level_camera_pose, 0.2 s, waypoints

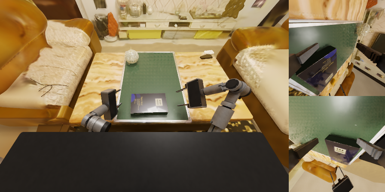R 241 582 350, -43 85 29, 2 33 -94, 92. L -165 577 356, 18 64 75, -1 -76 65, 92. Base. Camera 696, 1 84 53, 100 -1 0
R560646337457585529502533406092 L459644339518564575499424565092 B500500500

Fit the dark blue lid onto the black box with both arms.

done
